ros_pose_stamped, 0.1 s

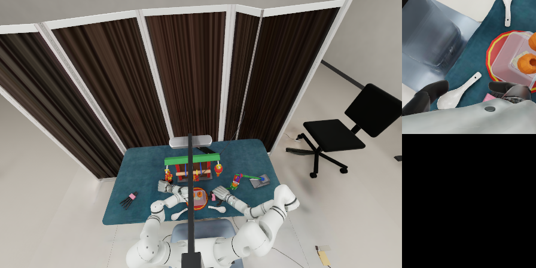R 299 -105 144, -26 43 -86, 86 51 0, 53, tips 0 94 121, -9 137 139, -14 82 80, -29 82 69, -48 84 66. L 507 240 87, 78 -30 -55, 23 95 -19, 54, tips -3 89 120, 13 134 140, 14 82 76, 29 81 63, 47 85 58. Camera -106 -20 1255, 69 -2 -73, -7 -100 -4
right_pose: {position: {x: 0.2994, y: -0.1046, z: 0.1439}, orientation: {x: -0.476, y: -0.840, z: -0.129, w: 0.226}}
right_gripper: {position: 0.0533}
right_thumb: {thumb_x: 0.0002, thumb_y: 0.0945, thumb_z: 0.1214}
right_index: {index_x: -0.0091, index_y: 0.1371, index_z: 0.1387}
right_middle: {middle_x: -0.0136, middle_y: 0.0822, middle_z: 0.0798}
right_ring: {ring_x: -0.0291, ring_y: 0.0819, ring_z: 0.0687}
right_little: {little_x: -0.0483, little_y: 0.0842, little_z: 0.0661}
left_pose: {position: {x: 0.5073, y: 0.2398, z: 0.0875}, orientation: {x: 0.056, y: 0.877, z: -0.140, w: 0.456}}
left_gripper: {position: 0.0536}
left_thumb: {thumb_x: -0.0029, thumb_y: 0.0888, thumb_z: 0.1204}
left_index: {index_x: 0.0129, index_y: 0.1338, index_z: 0.1399}
left_middle: {middle_x: 0.0139, middle_y: 0.0824, middle_z: 0.0758}
left_ring: {ring_x: 0.0288, ring_y: 0.0814, ring_z: 0.0635}
left_little: {little_x: 0.0469, little_y: 0.0852, little_z: 0.0581}

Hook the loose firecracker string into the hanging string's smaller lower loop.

right_pose: {position: {x: 0.2991, y: -0.1046, z: 0.1436}, orientation: {x: -0.476, y: -0.840, z: -0.129, w: 0.227}}
right_gripper: {position: 0.0597}
right_thumb: {thumb_x: 0.0002, thumb_y: 0.0946, thumb_z: 0.1212}
right_index: {index_x: -0.0092, index_y: 0.1368, index_z: 0.1387}
left_pose: {position: {x: 0.5079, y: 0.2297, z: 0.0894}, orientation: {x: 0.055, y: 0.870, z: -0.147, w: 0.468}}
left_gripper: {position: 0.0074}
left_thumb: {thumb_x: -0.0028, thumb_y: 0.0885, thumb_z: 0.1207}
left_middle: {middle_x: 0.0139, middle_y: 0.0824, middle_z: 0.0756}
